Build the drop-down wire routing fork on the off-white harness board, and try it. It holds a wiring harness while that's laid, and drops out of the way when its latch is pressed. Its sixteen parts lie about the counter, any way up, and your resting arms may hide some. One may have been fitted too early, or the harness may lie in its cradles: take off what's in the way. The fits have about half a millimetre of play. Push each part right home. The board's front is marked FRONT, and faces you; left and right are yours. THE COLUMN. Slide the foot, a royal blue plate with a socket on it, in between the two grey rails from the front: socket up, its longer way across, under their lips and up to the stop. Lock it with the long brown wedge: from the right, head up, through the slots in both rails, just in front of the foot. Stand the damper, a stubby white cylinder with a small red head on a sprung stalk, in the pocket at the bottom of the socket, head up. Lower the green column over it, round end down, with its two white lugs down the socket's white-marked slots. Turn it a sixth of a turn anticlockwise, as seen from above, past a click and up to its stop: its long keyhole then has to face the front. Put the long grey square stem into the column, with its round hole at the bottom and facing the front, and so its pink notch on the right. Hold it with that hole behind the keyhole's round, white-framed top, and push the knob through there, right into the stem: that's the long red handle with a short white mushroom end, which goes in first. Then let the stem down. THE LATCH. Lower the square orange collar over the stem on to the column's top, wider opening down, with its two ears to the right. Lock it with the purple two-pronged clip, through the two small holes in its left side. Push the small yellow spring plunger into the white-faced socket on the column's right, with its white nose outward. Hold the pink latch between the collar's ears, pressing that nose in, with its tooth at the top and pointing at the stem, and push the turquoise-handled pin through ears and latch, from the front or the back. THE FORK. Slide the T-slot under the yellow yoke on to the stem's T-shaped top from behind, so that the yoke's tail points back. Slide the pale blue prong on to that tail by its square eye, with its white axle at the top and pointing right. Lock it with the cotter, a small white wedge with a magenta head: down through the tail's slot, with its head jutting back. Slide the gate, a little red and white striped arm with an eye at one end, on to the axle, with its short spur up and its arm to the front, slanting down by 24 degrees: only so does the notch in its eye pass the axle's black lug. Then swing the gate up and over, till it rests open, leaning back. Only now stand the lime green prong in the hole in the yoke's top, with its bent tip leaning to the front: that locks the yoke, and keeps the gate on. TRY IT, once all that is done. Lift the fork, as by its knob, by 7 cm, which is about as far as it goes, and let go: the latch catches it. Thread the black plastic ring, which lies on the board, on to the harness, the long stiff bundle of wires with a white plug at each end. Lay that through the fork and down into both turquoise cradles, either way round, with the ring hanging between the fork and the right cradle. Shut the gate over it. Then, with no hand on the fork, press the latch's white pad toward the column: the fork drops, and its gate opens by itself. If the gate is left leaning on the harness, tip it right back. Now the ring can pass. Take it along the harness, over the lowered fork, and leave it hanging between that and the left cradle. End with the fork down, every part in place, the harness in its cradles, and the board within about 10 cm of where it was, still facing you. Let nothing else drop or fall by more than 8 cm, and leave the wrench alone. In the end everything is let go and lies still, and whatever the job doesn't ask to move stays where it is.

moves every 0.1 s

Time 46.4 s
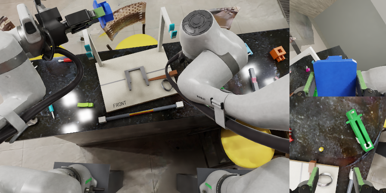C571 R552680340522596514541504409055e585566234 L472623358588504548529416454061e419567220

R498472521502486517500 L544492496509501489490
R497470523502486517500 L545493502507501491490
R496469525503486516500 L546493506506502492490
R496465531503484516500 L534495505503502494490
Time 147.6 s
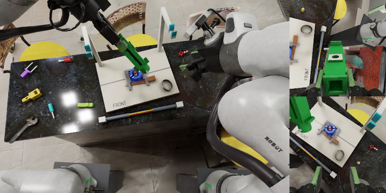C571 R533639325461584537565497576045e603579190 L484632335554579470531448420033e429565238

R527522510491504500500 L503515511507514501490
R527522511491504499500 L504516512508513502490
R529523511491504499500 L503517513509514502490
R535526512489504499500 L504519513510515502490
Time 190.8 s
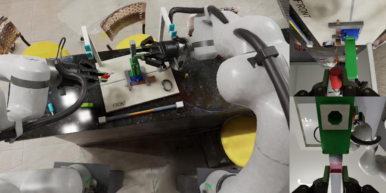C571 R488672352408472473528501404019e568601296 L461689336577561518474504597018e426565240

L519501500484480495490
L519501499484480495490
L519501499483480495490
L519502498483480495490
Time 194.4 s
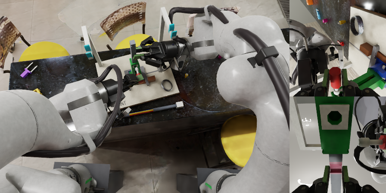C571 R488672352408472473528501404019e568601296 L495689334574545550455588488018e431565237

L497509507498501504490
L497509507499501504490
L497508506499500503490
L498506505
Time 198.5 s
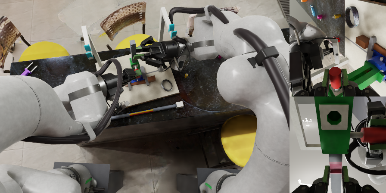C571 R489672352408472473528500404019e568601296 L493691341572548549451586487018e432566244

hold
L502500494
L503500491
L503500491
L503500491
L503500491
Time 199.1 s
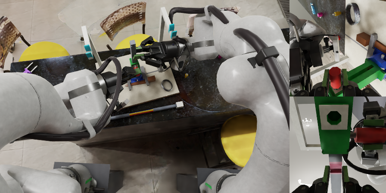C571 R489672352408472473528500404019e568601296 L492691342572548550452587487018e432566245

L503500492
L502500492
L502500494
L502500496
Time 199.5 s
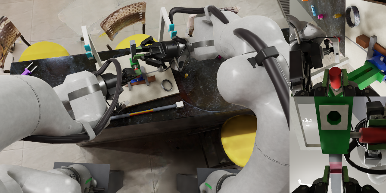C571 R489672352408472473528500404019e568601296 L493691341573548549452587487018e432566244

L501500498
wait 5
L500500504501499500490
L499500507
L499500507
L498500510501498500490
L497500513501497500490
L497500513501497500490
L497500513501497500490
L497500513501497500490
L497500513501497500490
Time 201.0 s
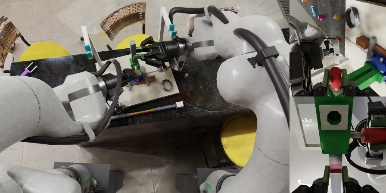C571 R489672352408472473528500404019e568601296 L493691340573548549452587487018e432566244

L497500513
L497500511
L498500509
L498501507
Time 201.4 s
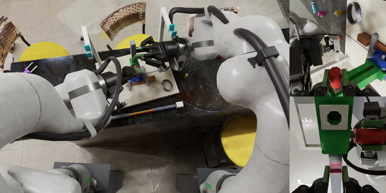C571 R489672352408473473528501404019e568601296 L492691343572547551453587486018e432566245

L499501503
L498501501
L498501501
L498501501
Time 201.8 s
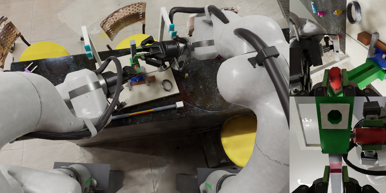C571 R489672352408473473528501404019e568601296 L493691343572547551452587487018e432566246

hold
hold
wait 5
R499501499500500500514
R499501499500500500512
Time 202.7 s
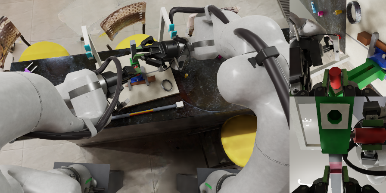C571 R489672352408472472528501404022e568601296 L492691343572547551452587487018e432566246

R499501499500500500512
R500503502500501499505
R502505504
R502505505
R501505504
R501505504
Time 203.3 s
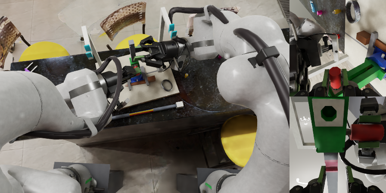C571 R488671351409471472529501404031e568601296 L492692343571548551452587486018e432566246

R501505504
R500505504
R500504503 L501498499
R500503502 L501497499
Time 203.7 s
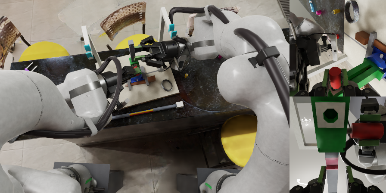C571 R489672352408472472529501404031e568601296 L492692343571548551452587486018e432566247

R499502502 L501496499
R512505505 L501500499
R525508508 L501503499
R523507507 L501509499
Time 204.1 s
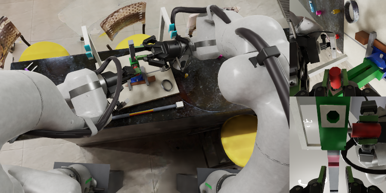C571 R492673354407474474527501404031e569601296 L492693343571548551452586486018e433566247

R517505504 L502514499500501500490
R508502501500498502500 L502523499
R502500498500497503500 L502530500
R500500498500497503500 L502534500
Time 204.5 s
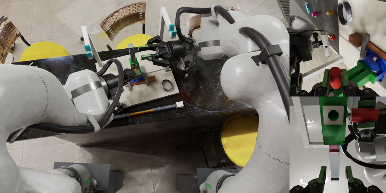C571 R495674354407473474527500404031e570602297 L492698343571549551450586486018e433567252

L502534500
L502528499
L503523499
L503518499
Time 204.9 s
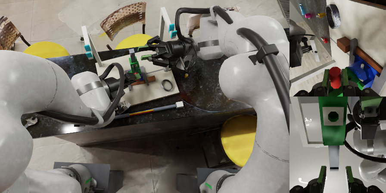C571 R495674354408472473528501404031e570603298 L492707343571550550450585486018e435570261

L503514499
L502512499
L502508499
L502507499
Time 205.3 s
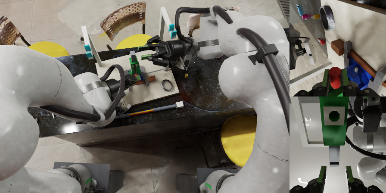C571 R495674354408472472528501404031e570604298 L492710343571550550450585486018e435572266

L502508499
L502509499
L502508499
L502505499
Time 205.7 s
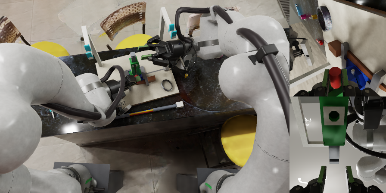C571 R495674354408472472528501404031e570604298 L492712343571550550450585486018e435572268

L502503499
L502501499
L502500499
L502500499
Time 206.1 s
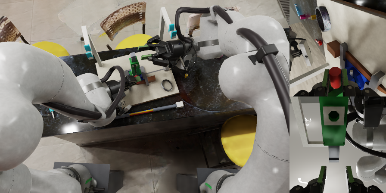C571 R495674354408472472528501404031e570604298 L492713343571549550450586486018e435573269

L502500498
L502500498
L502500498
L501499498
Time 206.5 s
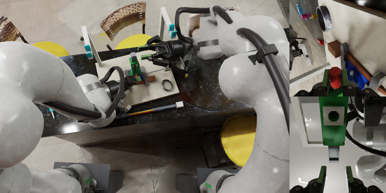C571 R495674354408472472529501404031e570604298 L492713343571548551452586486018e435573269

L501499498
L501499498
L501499498
R515498500500501499500 L501499498500500500514
R529496501501501498500 L501499498500500500513
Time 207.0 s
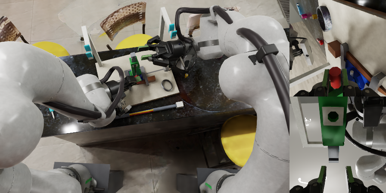C571 R496675354408472472529501404031e571603298 L492713343572548551452587486021e435573269

R539495501 L501499498500500500513
R547492498503502491500 L500501498500500500506
R550490494505503484500 L500501497
R536489493505503485500 L500501497
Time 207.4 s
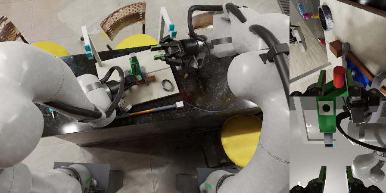C571 R509674354406480472528501404031e575600295 L492712344572547551452587487031e435573269

R533487490506504481505 L490495490
R532489487506504478500 L480488483
R524493488504504481500 L480487485
R528492486504505480500 L474481486501504502500
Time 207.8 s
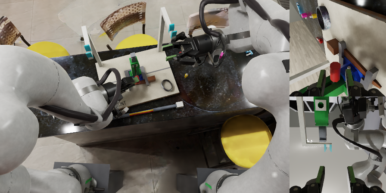C571 R519672351404499473527503404036e577589286 L488712341571548552451586487031e434572266

R531492484504505478500 L469477488502507503500
R525494487503504481500 L474480491502506502500
R529492487503505480508 L476484495504509504500
R533492486503505478508 L480489496506514507500
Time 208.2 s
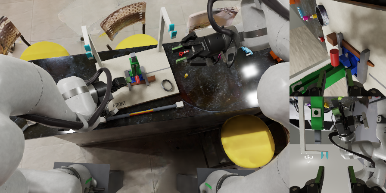C571 R529670348405518476525503403041e578580276 L481707339573549548447584495031e431569259

R527495488502505481506 L486493497505512506500
R531494489503505480500 L484496501507514507500
R535496490504505478500 L483497503509517509500
R529497492503504482500 L486498504508514507500
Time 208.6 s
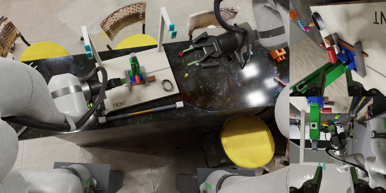C571 R539670344410537479524502403044e580574265 L476706338575551541441580509031e429568258

R532496494503504481507 L484498507508514507500
R537499494504505479507 L483499508509517508500
R532500496503504482506 L485500507508515507500
R535500497503504482500 L484501510509515507500
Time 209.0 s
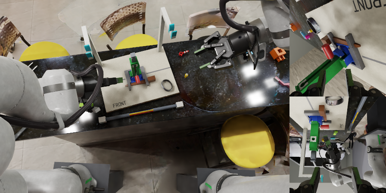C571 R550670342418554482523502403051e582570256 L472705340577554535437574525031e428568258

R538502499503504481500 L483503510509516507500
R536503500503504482500 L485505509508515507500
R539504502503504482510 L483506510508515507500
R542506503504504482510 L483508510508516507500
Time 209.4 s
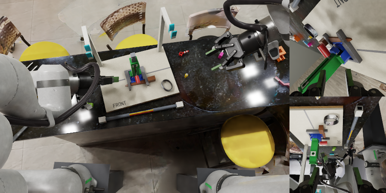C571 R561673342429569485522501403057e583568251 L467705341578556529437566541031e426569259

R544507504504503482507 L483508511508516506500
R546508505504503483500 L482508512507516506500
R547509507503503483500 L482509511507516506500
R548510508503503483500 L482509511507516506500
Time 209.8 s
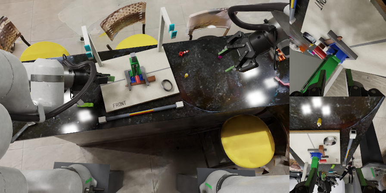C571 R575676343443581488523501403061e584568248 L463705343578559522441558555031e425569262

R537507507502503487500 L485508509506512505500
R537506510502502488507 L485508509506512504500
R540507512503502488507 L484507508506514504500
R546509515503501487506 L482507509507515505500
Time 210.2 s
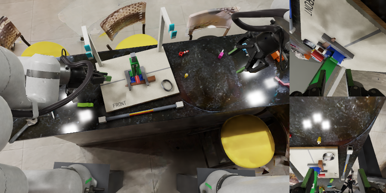C571 R586679344453588490523501403068e584568248 L459706344578561517446552566031e424570264

R539508515502502489500 L484507509506512504500
R540509518502501490500 L483507509506512504505
R543512521502500489500 L483508508506514505505
R549514524502499488500 L481508509507515505500
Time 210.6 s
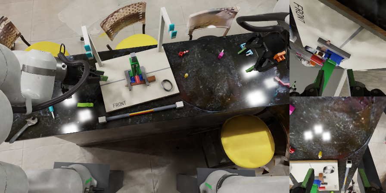C571 R597682347462592492523501403068e585568250 L455706345577563512452544576036e423571266

R541512522501499490500 L483507509505513504500
R542512524501498491500 L482507509505513504500
R544513526502498491500 L481507508506514504500
R549514528502497490500 L480508508507515504500
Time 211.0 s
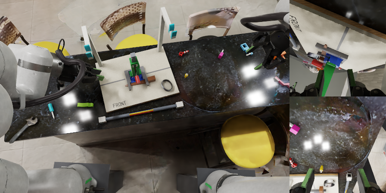C571 R608685351470595493524500403068e585570256 L451707346576565507460537584036e422572268

R542512524502498492500 L483507508505512504500
R542513525502497492500 L482507508505513504500
R544514527502497492500 L481507507506514504500
R548514530502497491500 L478507508507515504500
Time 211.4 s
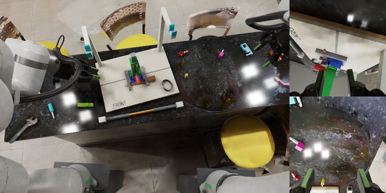C571 R618689356477597495525501403068e586573262 L447707347574567502470530591036e421573270

R541512527501497493500 L481507507506513503500
R542513528501497493500 L480507508506513503500
R544514530501497493500 L479508507506514504500
R547515532502497492500 L478508508506515504500
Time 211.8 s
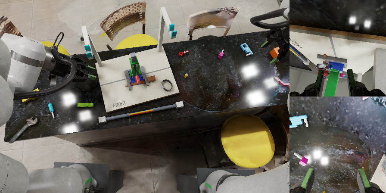C571 R629692361483598496527500404068e587576269 L443708348572569498481522596036e420574272

R541514528501497493500 L480507507505513504500
R537513527501497494500 L481507507504512503500
R532512525501497495500e510519525 L483506506504511503500
R529510524502497495500e510518522 L484506506503510502500
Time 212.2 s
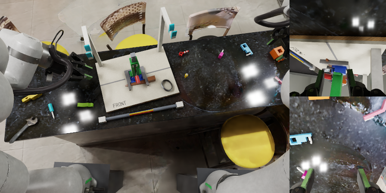C571 R638695366488599496528500404068e588581276 L439708349570571495490517598036e419575273

R526509522502497496500 L485506506503509502500
R522508519501498497500 L486506505502508502500
R518507518501498497500 L487506505502507502500
R516506517501498497500 L488506504501506502500
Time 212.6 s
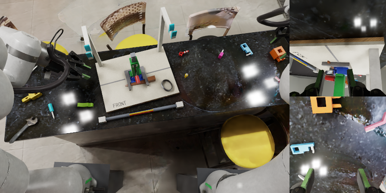C571 R643697369490599497529500404068e590583279 L437709349569572493496513599036e419576274

R515506516501498497500 L489505504501505502500
R514506515501498498500 L489505504501505502500
R515506515501498498500 L489505504501505502500
R513505514501498498500 L490505504500504502500
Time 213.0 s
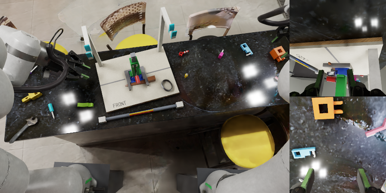C571 R645698371492600497529499404068e590585281 L436709349569572492499512599036e419576275

R510505513501498498500 L491505504500504502500
R507504511 L492505504499503502500
R506503510 L492504503499503502500
R506502510 L492504503
